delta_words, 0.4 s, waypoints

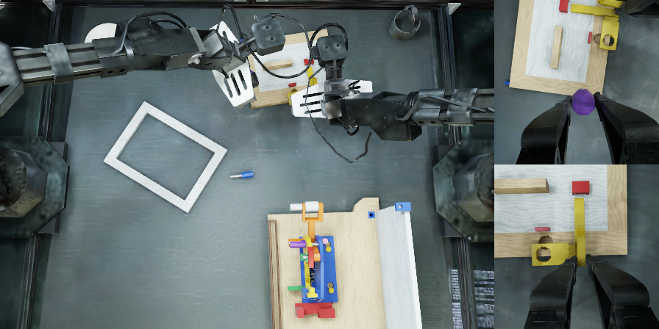R 146 819 317, -9 87 49, 99 1 17, 8. L 6 768 334, 44 88 16, 35 0 -94, 22. Camera 857, 0 98 20, 100 0 0

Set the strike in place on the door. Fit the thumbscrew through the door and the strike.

R right 2 down 2 away 3 tipaway 0 close 6 L right 0 close 7
